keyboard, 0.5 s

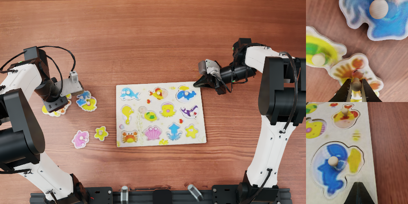R 146 859 363, -83 56 -7, -4 8 100, 0. L -326 855 294, 0 100 -2, 49 -2 -87, 10. Camera 880, -1 94 33, 100 1 0

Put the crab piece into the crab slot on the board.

L> a3 r43 w12 i7 j2 x10
